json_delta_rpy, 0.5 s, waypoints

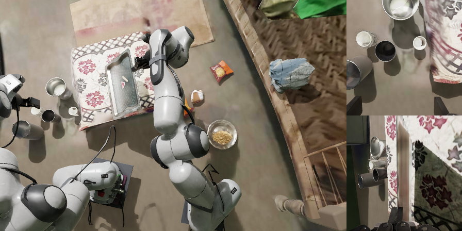R 550 218 340, -36 70 -62, 26 -57 -78, 3. L 239 623 410, 0 -1 -100, 31 -95 0, 88. Camera 126 -71 1461, 20 4 -98, 21 -98 0

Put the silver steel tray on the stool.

{"right": {"position": {"x": 23.7, "y": 22.6, "z": -59.5}, "rotation": {"roll": 2.5, "pitch": 0.1, "yaw": -8.3}, "grip": 0.01}, "left": {"position": {"x": -0.2, "y": 0.0, "z": 0.1}}}
